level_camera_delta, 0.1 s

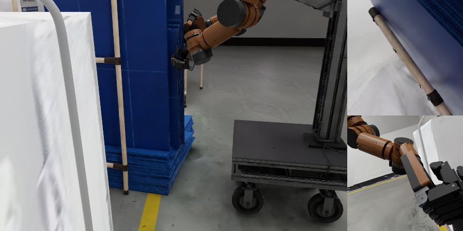R 57 197 1884, -24 8 -97, 48 -85 -19, 141, tips -93 -48 166, -174 -199 126, -151 -223 122, -37 -91 43, -19 -109 35. L -14 316 1754, -97 0 23, 23 -11 97, 0, tips -103 88 133, -84 93 128, -43 76 100, -37 91 43, -18 109 35. Base. Camera 1162, 0 34 94, 100 0 0

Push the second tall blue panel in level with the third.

R524499513500500500509t500500500i494495494m494495493r500500499l500500500 L535499485500500500540t504494508i487522517m481541540r500500500l500500500 B500500500
